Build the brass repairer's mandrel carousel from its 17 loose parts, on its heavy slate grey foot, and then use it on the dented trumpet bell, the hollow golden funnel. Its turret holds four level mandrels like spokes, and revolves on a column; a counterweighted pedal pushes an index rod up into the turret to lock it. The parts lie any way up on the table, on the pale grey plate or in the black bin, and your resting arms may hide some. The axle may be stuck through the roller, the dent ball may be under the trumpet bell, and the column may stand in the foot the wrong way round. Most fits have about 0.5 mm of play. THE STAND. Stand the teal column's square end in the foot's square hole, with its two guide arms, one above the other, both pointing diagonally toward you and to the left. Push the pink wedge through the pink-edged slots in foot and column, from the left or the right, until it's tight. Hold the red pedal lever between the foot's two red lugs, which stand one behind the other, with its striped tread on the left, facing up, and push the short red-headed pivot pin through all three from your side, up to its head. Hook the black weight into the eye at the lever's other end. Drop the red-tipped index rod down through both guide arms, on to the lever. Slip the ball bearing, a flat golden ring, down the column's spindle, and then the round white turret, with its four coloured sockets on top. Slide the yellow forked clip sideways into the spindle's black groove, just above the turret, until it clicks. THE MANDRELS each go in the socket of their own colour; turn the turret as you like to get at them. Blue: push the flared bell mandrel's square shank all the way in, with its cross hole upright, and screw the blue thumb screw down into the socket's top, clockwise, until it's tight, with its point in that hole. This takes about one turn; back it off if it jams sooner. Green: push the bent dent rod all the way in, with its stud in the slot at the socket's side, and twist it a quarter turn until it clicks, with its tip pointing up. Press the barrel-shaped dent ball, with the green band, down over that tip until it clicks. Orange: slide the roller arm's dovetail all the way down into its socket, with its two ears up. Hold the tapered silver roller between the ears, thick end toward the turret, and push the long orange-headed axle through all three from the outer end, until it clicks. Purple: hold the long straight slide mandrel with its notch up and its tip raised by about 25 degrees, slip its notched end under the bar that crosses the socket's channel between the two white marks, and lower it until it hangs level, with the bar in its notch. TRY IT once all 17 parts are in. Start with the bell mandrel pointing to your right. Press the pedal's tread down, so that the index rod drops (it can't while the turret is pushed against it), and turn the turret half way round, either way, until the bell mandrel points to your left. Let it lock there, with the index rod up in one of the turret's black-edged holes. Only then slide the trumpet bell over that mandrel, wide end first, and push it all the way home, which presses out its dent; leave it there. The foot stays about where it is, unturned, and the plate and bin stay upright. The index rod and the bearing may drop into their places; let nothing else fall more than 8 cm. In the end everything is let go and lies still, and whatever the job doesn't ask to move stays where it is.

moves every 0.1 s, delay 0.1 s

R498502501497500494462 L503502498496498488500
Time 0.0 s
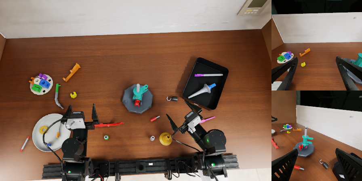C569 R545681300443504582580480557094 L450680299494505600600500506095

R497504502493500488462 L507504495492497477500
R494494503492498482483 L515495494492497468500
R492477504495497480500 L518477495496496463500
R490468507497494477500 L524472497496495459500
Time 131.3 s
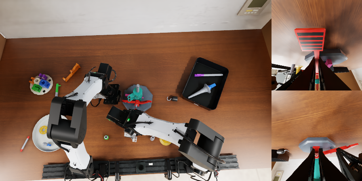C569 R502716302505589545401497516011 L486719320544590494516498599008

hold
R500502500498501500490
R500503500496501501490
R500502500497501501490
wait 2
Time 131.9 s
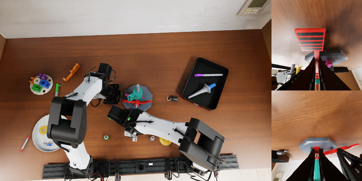C569 R502716302504590544401497517011 L486719320544590494516498599008

hold
R499500501
R499500502499500499490
R498499504
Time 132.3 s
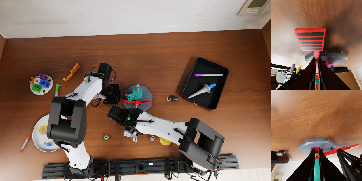C569 R502717302504590542401497517011 L486719320544590494516498599008

R497497505
R497496506
R498496506
R498496507
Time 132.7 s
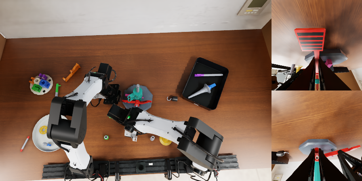C569 R502717302505591541401498517011 L486719320544590494516498599008

R499496507
R499496507
R499496507
R499496507
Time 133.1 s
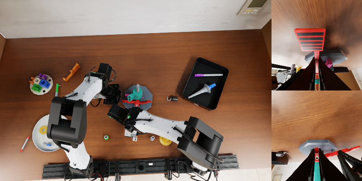C569 R502717302504592540401498516011 L486719320544590494516498599008

R499496507
R499495507
R499496507
R499496507
R499496506
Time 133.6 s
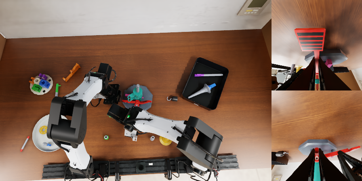C569 R502718302505592539401498516011 L486719320544590494516498599008

R500496506503500500490
R500496506
R500496506
R500496506
R500496506
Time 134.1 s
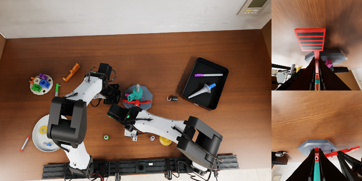C569 R502718302505592539401498515011 L486719320544590494516498599008

R500496506
R500496505
R500496506
R500496506
R499495502
R499495499
R498494497503500501490
R499493499503501501490
R499492500
R499492501
R500492502503501501490
R500493503
R500493503503501501490
R500494504
R501495506
R501495505
R501495505
R500495505
R501495505
R501495505
R501495505
R501495505
R501495505
R501495505
R500495505
R501495505
R501495505
R501495505
R500494501
R499494498
R498494497
R499492499
R499491500
R500491501
R500491502503501501490
R500492503
R500493503503501501490
R500494504503501501490
R501495505
R501495505
R501495505
R501495505
R501495505
R501495505
R501495505
R501495505
R501495505
R501495505
R501495505
R501495505
R501495505
R501495505
R501496506503501501490
R501496507503501501490
R501496507503501500490
R501496507503501500490
R501496507503501501490
R501496507503501501490
R501496507503501501490
R501496507503501500490
R502496506503502500490
R501496507503502501490
R501496507503502501490
R502496507503502500490
R502496507503502500490
R501496507503502501490
R502496507503502500490
R501497504502501500490
R500498501
R499499499501500500490
R498500496500500500490
R498500496
R498500496
R498500496
R498500496
R498500496
R499500496
R499501496
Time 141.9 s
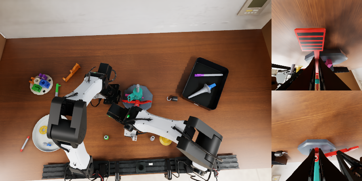C569 R501717302504592540401498515011 L486719320544590494516498599008

R500502496
R500502496
R500502496
R501502497
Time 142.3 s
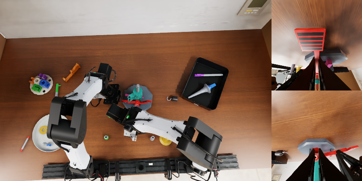C569 R501717302504591540401498515011 L486719320544590494516498599008

R501502497
R501502497
R501502497
R501502498
R501502498
R501500499502501499490
R502498501507501499490
R502498502506501499490
R503499502505501499490
R505500501503501499490
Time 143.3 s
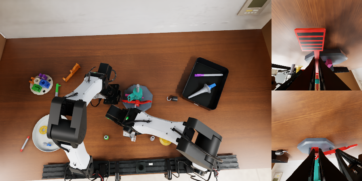C569 R500716302505590543401497516011 L486719320544590494516498599008

R505500501
R505500501
R505500501
R505500501
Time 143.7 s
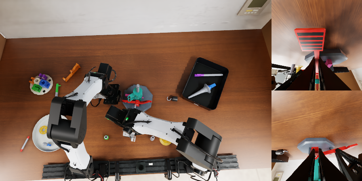C569 R500716302505589545401497516011 L486719320544590494516498599008

R504500500
R502499499
R501498500
hold
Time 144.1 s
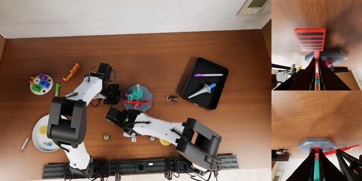C569 R501717302506589546401498516011 L486719320544590494516498599008

hold
hold
R499498500
R499497500
R499498500
R499500500
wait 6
R501500500
R502499501
hold
hold
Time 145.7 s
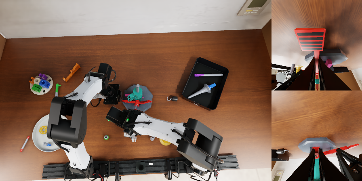C569 R501716302505589546401498516011 L486719320544590494516498599008

hold
hold
R501501501
R501501502
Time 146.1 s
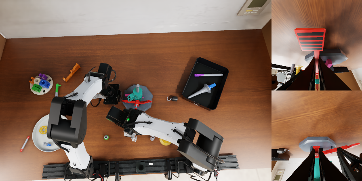C569 R502716303506588547401498517011 L486719320544590494516498599008

R501501502
R500501502
R500501501
R500501501
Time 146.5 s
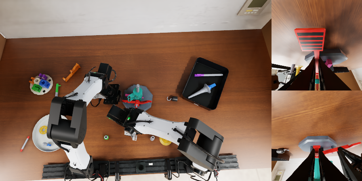C569 R502716304506588547402497517011 L486719320544590494516498599008

R500501502
R500501502
hold
hold
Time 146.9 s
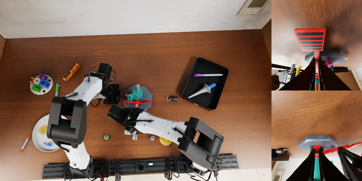C569 R502716304505588546401497517011 L486719320544590494516498599008

hold
hold
hold
R499501501
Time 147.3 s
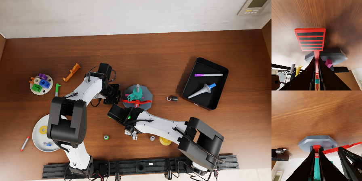C569 R502716305505588546401497517011 L486719320544590494516498599008

hold
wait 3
R500501501
R500500503
R500500505
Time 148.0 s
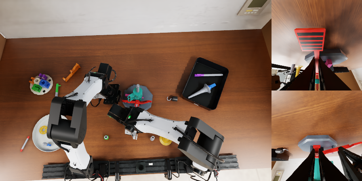C569 R502716305505589546401497516011 L486719320544590494516498599008

R501501506
R501501505
R500501503
hold
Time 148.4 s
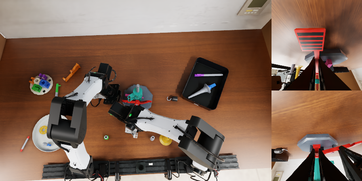C569 R503716306505589545401497517011 L486719320544590494516498599008

hold
hold
hold
hold
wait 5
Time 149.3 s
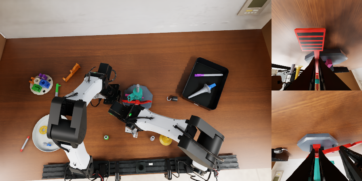C569 R503716307505589546401497517011 L486719320544590494516498599008

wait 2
R500500500
hold
R501500502
R501500505
R501500507
R502500509
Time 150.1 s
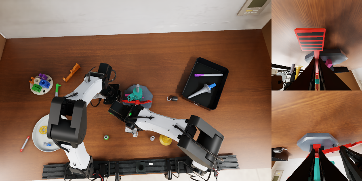C569 R503716308505589546401498516011 L486719320544590494516498599008

R501500507
R501500506
R501500506
R501500506
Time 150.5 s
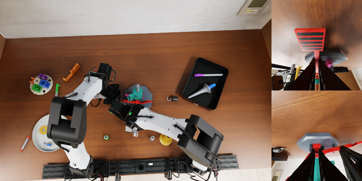C569 R503716308505589545401498516011 L486719320544590494516498599008

R501500507
R501500507
R501500506
R501500506
R501500506
R501500506
R501500506
R501500506
R501500506
R500500505
R500501503501502500490
R500501505
R500501507
R500501506
R500501506
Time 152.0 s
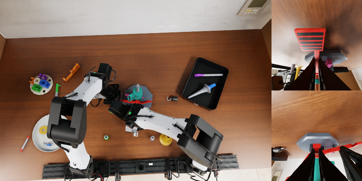C569 R503716308506589545401499515011 L486719320544590494516498599008

R500501506
R500501506
R500501506
R500501506
R500501506
R500501506
R500501506
R500501506
R500501506
R500501506
R500501506
R500501503502501500490
R499502500503501499490
R499502500504501499490
R499502501504503499490
R499502502503504499490
R499502503501505500490
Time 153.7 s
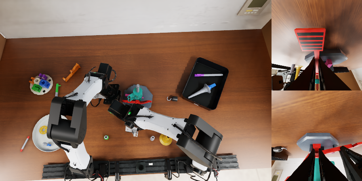C569 R503716308507589545401499516011 L486719320544590494516498599008

R499501504500505501490
R499500505499503501490
R499500506498502502490
R500500506499500502490
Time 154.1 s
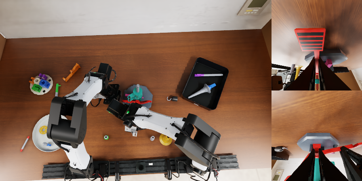C569 R503716308508589544402501517011 L486719320544590494516498599008

R501500506500499502490
R501500505502498501490
R501501505503497501490
R500501505503499502490
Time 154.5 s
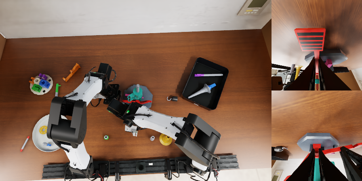C569 R503716308508590543401501516011 L486719320544590494516498599008

R500501505503501501490
R500501505502502501490
R499501505502502501490
R499501505502502501490
R499501505502502502490
R499501505503502502490
R499501505503501501490
R500501505502501501490
R500501505502501501490
R500501505502501501490
R499501505502501501490
R499501505502501501490
R499501505503501501490
R500501505503501501490
R500501504502501500490
R500501502
R500501505
R501501507
R501501507
R501501507
R501501507
R501501507
R501501507
R501501507
R501501507
R501501507
R501501507
R501501507
R501501507
R501501507
R501501507
R501501506
R501501504
R501501504
R501501504
R501501504502501500522
R501501504502501499522
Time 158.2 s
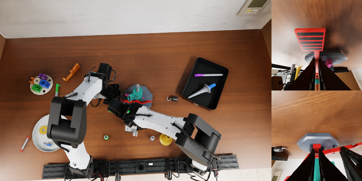C569 R503716308508590543401501516013 L486719320544590494516498599008

R501501503502501499516
hold
R498499497
R498499496
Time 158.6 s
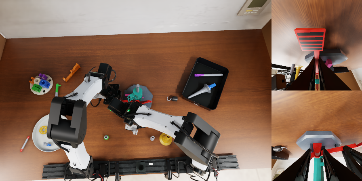C569 R503717310509589545402501518032 L486719320544590494516498599008

R498499497
R499499498
R499499498
R499499498
R499499499
R499499499
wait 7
L500500500500500500522
L500500500500500500522
L500500501500500500516
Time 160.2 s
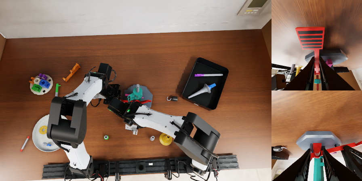C569 R503717310509589545402501518032 L486719320544590494517498599021

hold
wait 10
R509486486497501495500 L498500493497501501500
R518472471494501490500 L497500484493502501500
R521459468494503491500 L489484487494502501500
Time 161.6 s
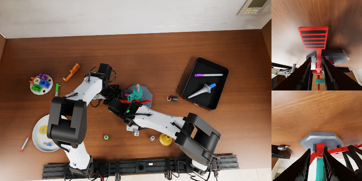C569 R506714306514590542402507517032 L486719318544590491517502599029

R527456469495505491500 L481468495497502500500
R530456488497515498520 L481449503505502499500
R537457500499523502520 L480437510512502499500
R542463513501532508509 L502426510524507499534
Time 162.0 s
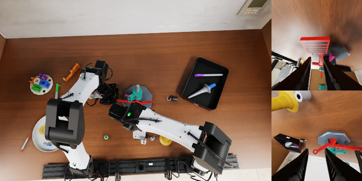C569 R517699296527590534405520522047 L483709315544589485518507598030

R547469523503539511500 L525422512534512497534
R543480525504542513500 L543427498536516495517
R539487523504543513500 L552433488535517494500
R533495523505543514500 L548451478530516493500
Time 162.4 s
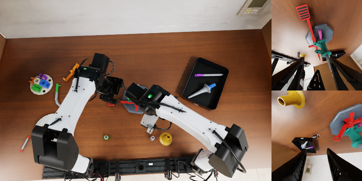C569 R533688303529592525419509559052 L492685316548587509530474592064

R529499525505544515500 L543470469524514494500
R523506529506544515500 L531497474514510496500
R518510533507544515500 L523514482508507499500
R514522536504542513500 L510527493502503502500
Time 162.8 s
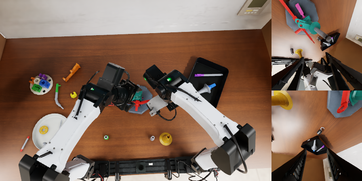C569 R544686312525595520453494588052 L508674308559578523542447574064

R513534538501540510500 L504532497498501504500
R511548532496532506500 L500523500498499503500
R511554524493526503500 L499518499498499503500
R509553512491517500500 L498510498
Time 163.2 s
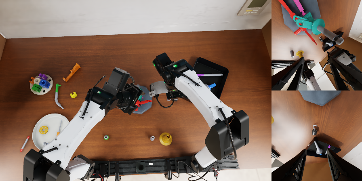C569 R549695323522596514490488599052 L510680307558578521544448573064

R510551505491511499500 L498507499
R512545496491507498500 L498507499
R517544487490505497500 L498507499
R515534486491504497500 L499506499
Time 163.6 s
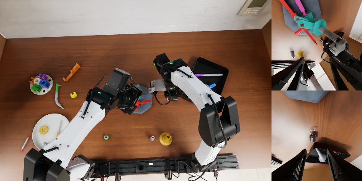C569 R550707326523597508501492600052 L510681307558579521544448573064

R511525489493503498500 L499503500
R508518493494502499500
R508517493494502499500
R508516493494502499500
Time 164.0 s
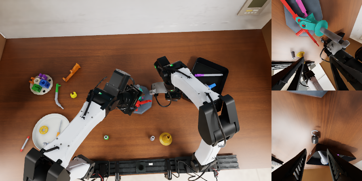C569 R552710325524597505502494600052 L510682307557579521544449574064

R508516493495502498500
R506514495495501499500
R504509497497501499500
R502504499
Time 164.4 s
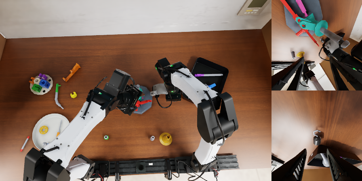C569 R553714323525597500503499600052 L510682307557580521544449574064

hold
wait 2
R501506501500502500500
R503512502500504500500
R505518500500504500500
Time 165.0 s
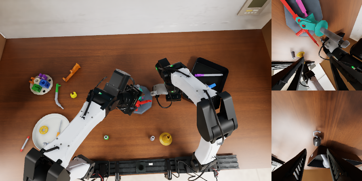C569 R554715323525597500504499600052 L510682307557580521544449574064

R506520498500503499500
R505517497
R505514498
R505510499
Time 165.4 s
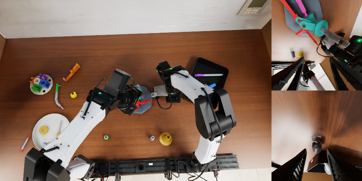C569 R555722323525597500507498600052 L510682307557580521544449574064

R504508500
R504507500
R504508500
R504508499
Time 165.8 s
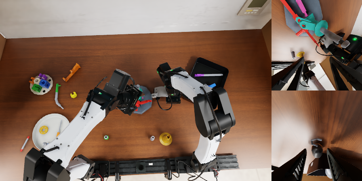C569 R556725323525597500508498600052 L510682307557580521544449574064

R504508499
R503505500
R503502500
R502500500
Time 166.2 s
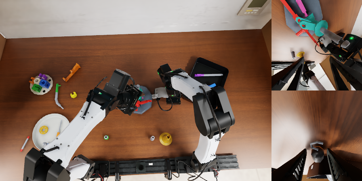C569 R557727323525597499508498600052 L510682307557580521544449574064

hold
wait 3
R501500501500499500460
R501500501500499500460
R500500500499499500470
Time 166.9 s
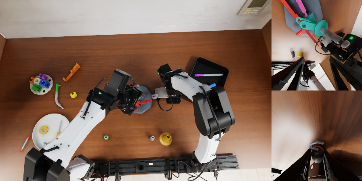C569 R557727323525597499508499600028 L510682307557580521544449574064

R500500500499500500475
R500500500500500500475
R500500501500500500475
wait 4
R496483491495499503490
R492466481490498506490
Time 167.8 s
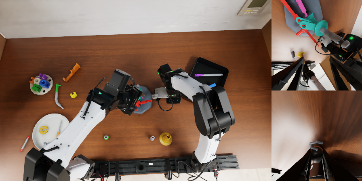C569 R557727322526597498507500600026 L510682307557580521544449574064

R489461472487502516490
R485460472489506526490
R480465464488511534490
R474472456486513537490
